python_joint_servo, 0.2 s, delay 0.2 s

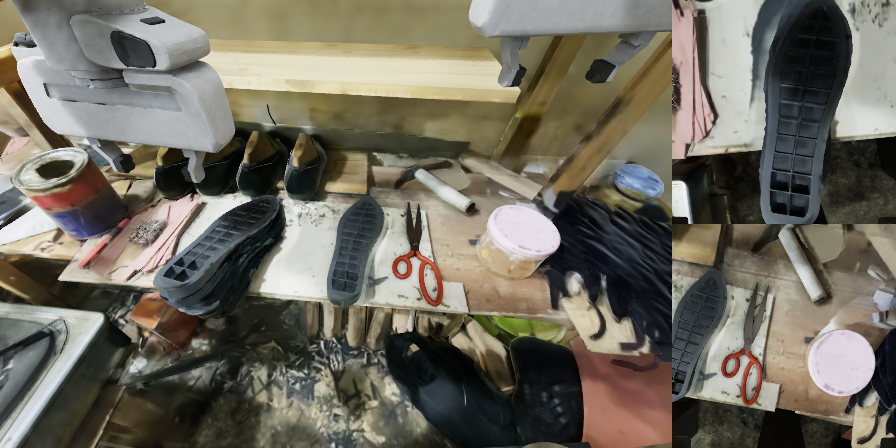R joints 0 -39 1 -158 0 120 44, 334 -224 329, 2 -1 -100, 4 -100 1, 78. L joints -5 -26 -1 -162 0 130 53, 324 202 235, -11 2 -99, -24 -97 1, 78. Camera 39 7 437, 68 -3 -74, -4 -100 0
right.servo_j([0.001, -0.676, 0.020, -2.758, 0.003, 2.102, 0.766])
right.gripper.move(0.078)
left.servo_j([-0.080, -0.457, -0.016, -2.833, 0.008, 2.269, 0.933])
left.gripper.move(0.078)

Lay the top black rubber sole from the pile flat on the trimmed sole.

left.servo_j([-0.098, -0.343, -0.023, -2.842, 0.018, 2.340, 0.976])
